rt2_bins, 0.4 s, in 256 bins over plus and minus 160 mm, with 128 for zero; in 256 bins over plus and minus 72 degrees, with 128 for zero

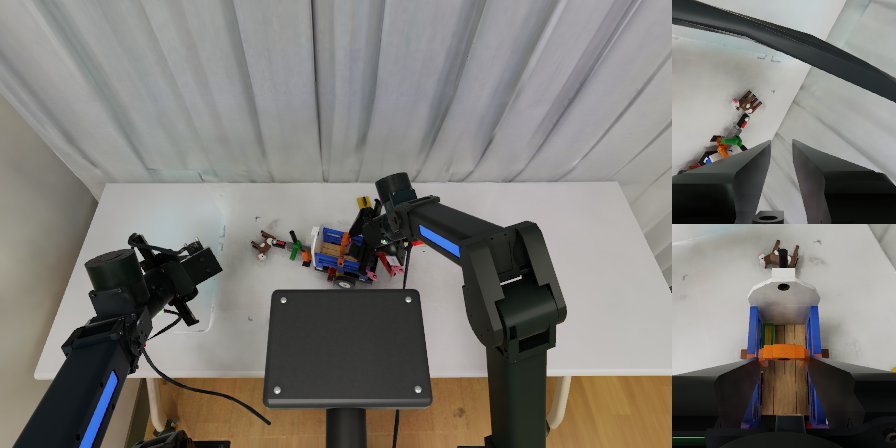R 425 -7 109, 15 58 -80, 97 -25 0, 43. L 325 290 212, 76 -8 -65, 61 44 66, 17. Camera 21 13 852, 52 1 -85, 2 -100 0

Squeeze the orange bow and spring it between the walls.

0 128 128 127 128 128 128 157 128 128 128 128 128 128 203
